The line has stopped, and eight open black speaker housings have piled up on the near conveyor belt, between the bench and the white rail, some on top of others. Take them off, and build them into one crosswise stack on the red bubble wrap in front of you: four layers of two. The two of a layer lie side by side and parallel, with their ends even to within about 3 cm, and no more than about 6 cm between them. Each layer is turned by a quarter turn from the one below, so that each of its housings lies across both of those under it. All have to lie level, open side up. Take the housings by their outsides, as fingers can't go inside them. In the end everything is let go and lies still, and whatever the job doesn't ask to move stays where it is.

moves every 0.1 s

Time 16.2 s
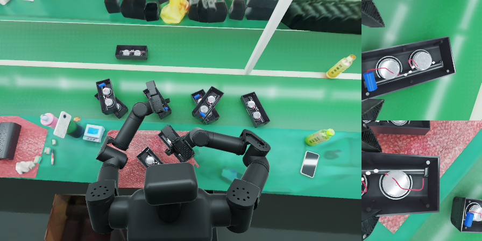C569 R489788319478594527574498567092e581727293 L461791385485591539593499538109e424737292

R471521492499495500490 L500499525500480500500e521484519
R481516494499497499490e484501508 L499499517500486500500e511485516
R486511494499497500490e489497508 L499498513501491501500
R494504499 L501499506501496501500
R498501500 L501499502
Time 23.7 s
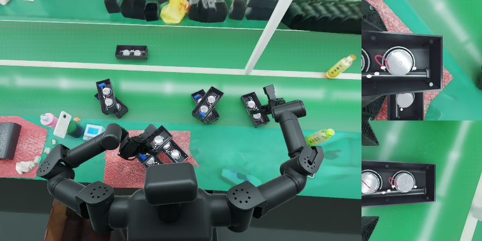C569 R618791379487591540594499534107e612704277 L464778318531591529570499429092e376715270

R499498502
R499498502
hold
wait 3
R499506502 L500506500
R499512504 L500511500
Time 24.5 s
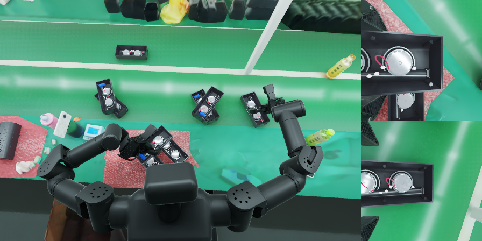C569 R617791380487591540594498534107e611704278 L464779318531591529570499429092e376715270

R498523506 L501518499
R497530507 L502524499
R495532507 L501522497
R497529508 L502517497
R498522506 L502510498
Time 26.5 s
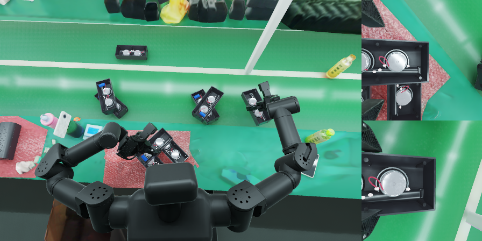C569 R612791384487591540594498534092e609706281 L464774319532590529570498429109e375713271

hold
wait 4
R497498496500498500490 L496500503500499500500
R493497491500496500490 L493500506500497500500
R485495479500491500490 L486500513500494500500
R479493471500487500490 L482500517500493500500
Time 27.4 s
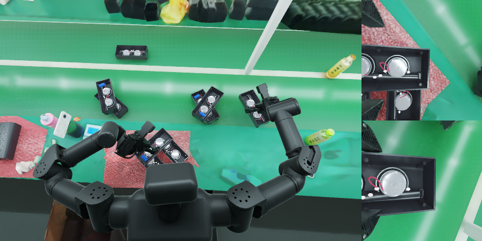C569 R607789379483591539591498542092e613704276 L461774321530591530573498432109e374712270

R470491459500483500490 L476500523501491500500
R463491452500480500490 L472500526501489500500
R458492447499477499490 L466501530501486499500
R457493446499476499490 L463501534501485499500
R454494447499476500490 L460501536501484500500
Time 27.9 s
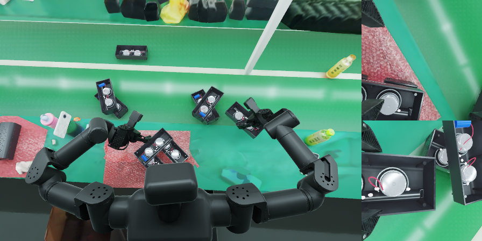C569 R586783356470590530568498573092e622694260 L445774336523590537586499449109e371708266

R454495447499477500490 L460500537501484500500
R451496449500477500490 L459500537501484500500
R450497450500476500490 L458500537502484500500
R448498452499476500490 L458500537502484500500e503506501
R446498453499477500490 L459499537502484499500e505509505
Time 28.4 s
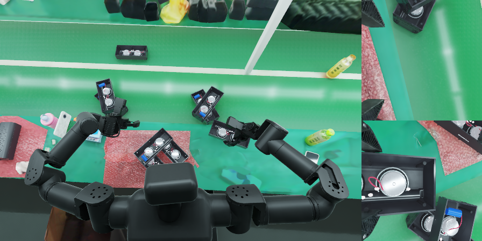C569 R561781332461591516532498595092e624689254 L425774354512589544597500475109e371708266

R444498455499477500490 L460501537501484499500
R443499455499476500490 L459501537501484500500
R441499458500476501490 L460499537502484500500
R440499459499476501490 L460499537502484500500
R438499461499476501490e484549521 L460499537501484500500
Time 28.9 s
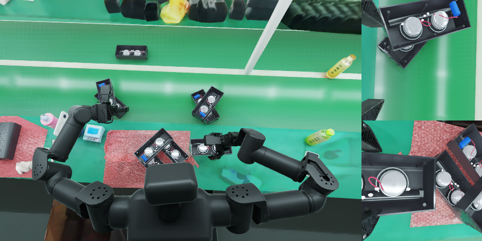C569 R533780312460591498490498599092e620697261 L405775373499588547600500502109e375711272

R436497464500476501490e477557525 L460499537501484500500
R433499462498477503490 L463500534502486500500
R433498463498476502490 L466500531502487500500
R434497469500477501490 L471500527501488500500e516504520
R433496470500476501490 L475499524501490500500e516503520
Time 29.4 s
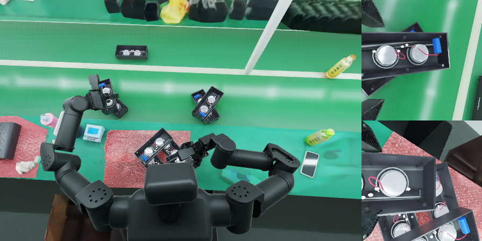C569 R501779296463591480451499587092e604720278 L388775388487587548597501525109e381712282

R442496475500478501490 L482499518501492499500
R451497481501482501490e451516533 L485499515501493499500
R464498487500487500490e462511522 L492499509500496499500
R471499488499490500490 L497499503
R485499496500495500490
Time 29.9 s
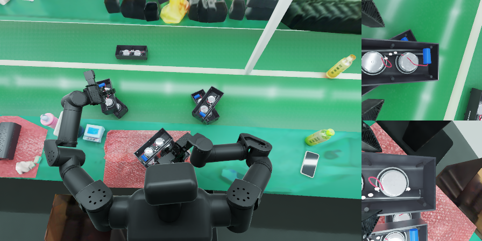C569 R481778288468591472431499572092e585726292 L383775393484587547595500532109e385711286

R495499498
hold
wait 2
R500506499 L499506503
R500510499 L498512506
R500519500 L496521509
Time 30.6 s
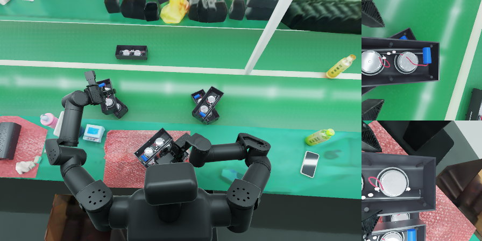C569 R481780288469591472430498571092e584727292 L382778395484587547595500532109e387711288

R500525499 L494526512
R501523498 L494527513
R501518497 L495524513
R501511498 L496518510
R501507499 L496514508
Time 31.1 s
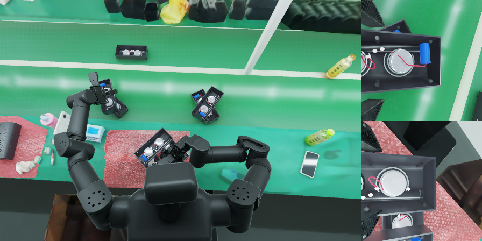C569 R481789288469591471430498571092e584729290 L380790400485587547595500532109e394711294

R500503500500500500516 L497507505501500501460
R500501499500500500516 L498501502501500501460
R499500499500500500514 L499500500500500500460
R500500499500500500508 L500500500500500500460
R500494499 L500495499500500500460
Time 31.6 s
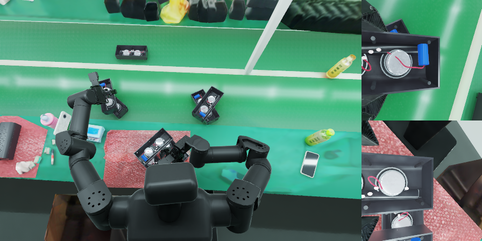C569 R481789288469591472430498571107e584729290 L380791401484587547595500532092e395711295

R500487499 L500489499500500500460
R500473500 L502473498
R500462500 L505458497
R499466501 L506459499
R498476502 L505469498
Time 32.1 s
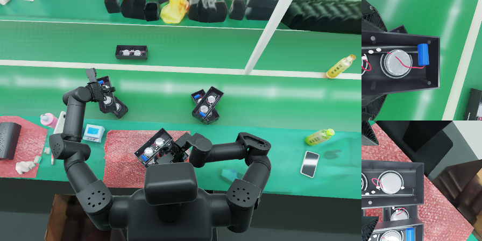C569 R481775288469591471430499571108e583726293 L382778399484587546595500532092e391709292

R499489500 L502484499e499503498
R499496500 L500493502e502504500
L501498502
L501498501
L500497501
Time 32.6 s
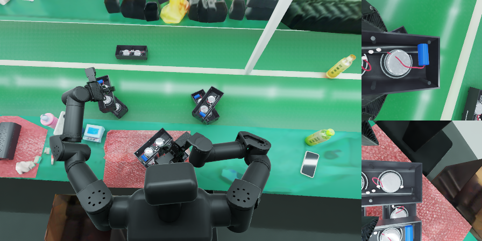C569 R481774288469591472430498571108e583725294 L383776398484587547595500532092e390710292

L500497502
L499497502
L499498501
L500498501
hold
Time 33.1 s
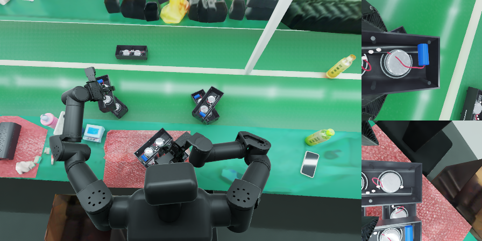C569 R481774288469591472430498571108e584725294 L382775398484587547595500532092e390710291

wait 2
R504500501499502501500 L503498497500502500490
R507500502498505501500 L505497494500504500490
R514501505497511503500 L509497487500509500490
R519500507496514505500 L513497481500513500490
R529501510495520507500 L518495474499518501490
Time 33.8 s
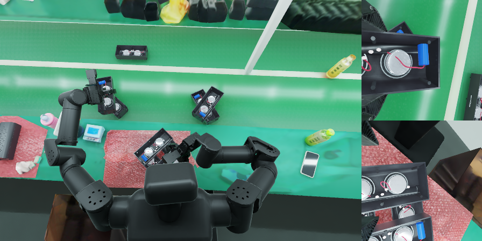C569 R487773290459587474443498582108e593726284 L387773393492587550599499517092e384710286

R534501513495525508500 L522493469499521501490
R539503514495527508500 L525493465500523501490
R540503516495528508500 L526494463500525501490
R540503518496529507500 L527496461499526501490
R541504520498529507500 L527496460499526501490
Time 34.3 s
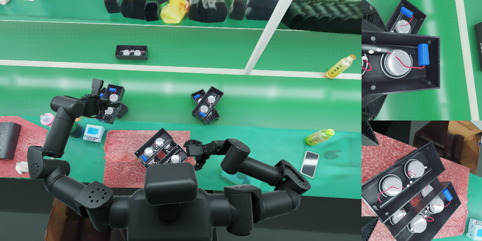C569 R504773299437577494488498599107e612722255 L401768376514586549596499474092e373705273

R540504522499529506500 L527497460499526501490
R541506523498529504500e513484447 L528497460500526501490
R538505525499529503500e501501449 L529498460500526501490
R535504526500530503500 L528499459499526501490
R533503528500530502500 L528500459499526501490
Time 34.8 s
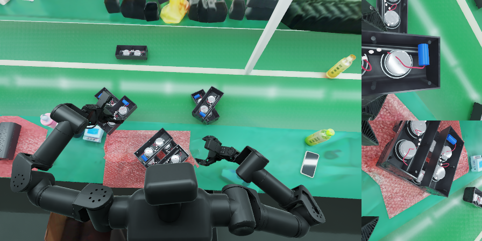C569 R523774313437572529540498592107e614721232 L415765356534586537574500432092e366697260

R530502531499530502500 L528499460500526501490
R526500535500529501500 L529500460500526501490
R523498539501529500500 L528501460499526501490
R518496542500529500500 L528502459499526500490
R514495544499528500500e443553539 L528502459499525500490
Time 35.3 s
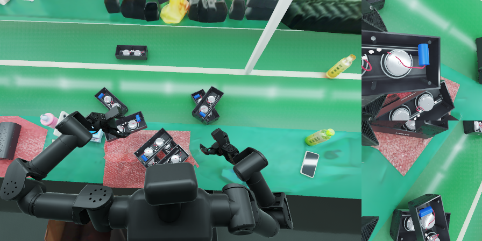C569 R537776330462575554581499558107e596742231 L430764336547586518534501406092e364692253

R510493547499528500500e460532555 L528502459499525500490
R512494549498529499500 L529502459499526500490
R514498551494534498500e472511562 L528502459499526500490
R512499556492538498500e475504567 L528502459499526500490
R511500560488542498500e475498574 L528502460499526500490
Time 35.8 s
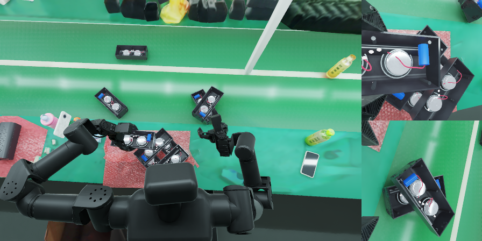C569 R540774348485576564597500523107e585749251 L444763317549587495488501401092e364693252

R509503559484543498500e503474583 L530501459499526500490
R505505556482542499500e528443594 L530501459499526500490e505520509
R508506551482539497500e536417597 L529500460499526500490e506524511
R512506547483537497500e520413589 L528499463499523499490
R516504549484537498500e498419580 L526499465499522499490
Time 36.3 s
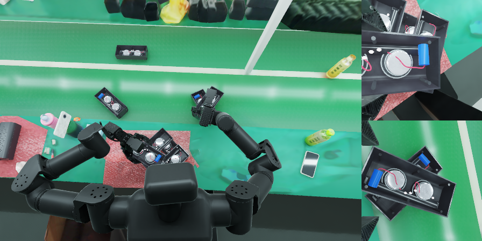C569 R536777369509590543595505469107e590730284 L457763297541587474446500416092e366701258

R517499546488532498500e484438561 L522500470499519499490
R512493539493523498500e476460541 L518499476499516499490
R502494523497512500500 L512499483499511500490
R500498513498507501500 L509500488500507500490
R501500505498504501500 L504501494500503500490
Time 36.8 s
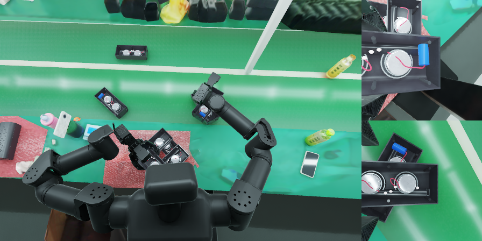C569 R539776381519594528582500443107e583714301 L464762289535587465429501429092e369707263

Re499493504 L501501497
Re502493502 L500501498
R503499501 L500501498
L500501498
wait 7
R502506502 L500505500
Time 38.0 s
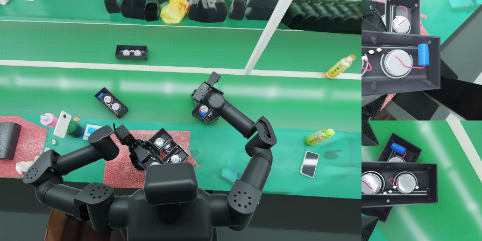C569 R539776382519594528581500442107e582713302 L464762288535587465429500430092e370707263

R503512504 L500510500
R505523505 L500518500
R505530506e496499502 L500524500
R506531506e495498503 L500522500
R508525508 L500516500
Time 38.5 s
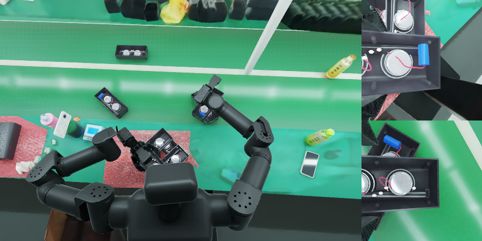C569 R542788385519594527581501442107e581713302 L464771288535587465429500430092e370710262

R505518507 L501509500
R503514504 L501506500
R500507501500499499460 L500502501500500500517
R499503499500499499460 L500500501500500500517
R499500499500499500460 L500499501500500500515
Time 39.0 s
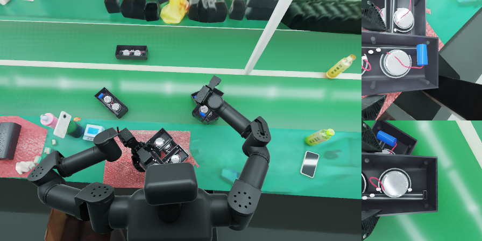C569 R543792387520594528581500442092e579714303 L464773287535586464429500430103e370711262

R500500499500500500460e502493502 L500499502501500500509
R499495499500500500460e503490503 L499493502
R500489499500499500460 L499487502
R497473498 L499474503
R495458497 L499463503
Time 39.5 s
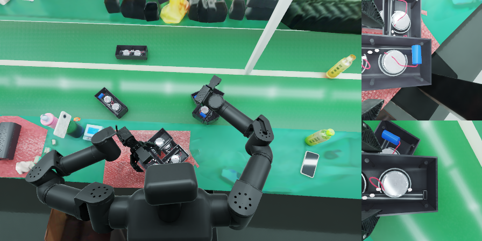C569 R543787384520594527582499442092e581711303 L465766287535586463429499430109e370709263

R491459499 L499468504
R493468499 L499478504
R497483499 L499489503
R498491502e501490503 L499496503
R500496502e500492503 L499500502
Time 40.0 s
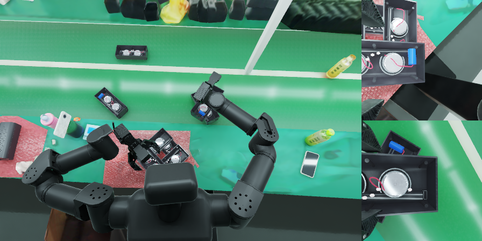C569 R540777383519594527582500443092e584707303 L465758287535587464429500430109e370706264

R500495503
R500496503
R500496503
R500497502
hold
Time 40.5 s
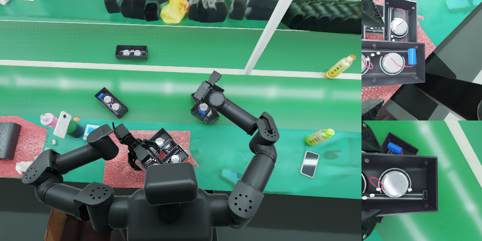C569 R541776384519594528582500442092e584706304 L464758288535587465429500430109e369706264

hold
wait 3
R497498497500498500490 L498499503500498500500
R494497494500497500490 L496498506500495500500
R490494488499493500490 L491497512499489500500
R487493484499490499490e508487499 L487497516499485500500
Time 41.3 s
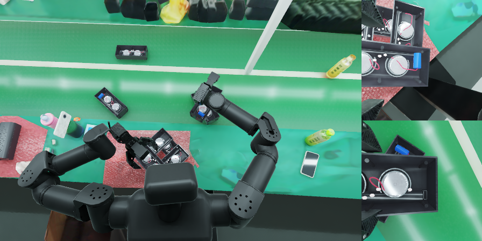C569 R537775380517594529586500448092e586705303 L462757292539587468437500422109e368703261

R483491480500487499490e510485499 L481497524500479500500
R480488478501485499490 L478497528500475500500
R475488471500482500490 L475498531499473501500
R471488467500480500490 L474500532499472501500
R469489464500479500490 L474502533500472501500
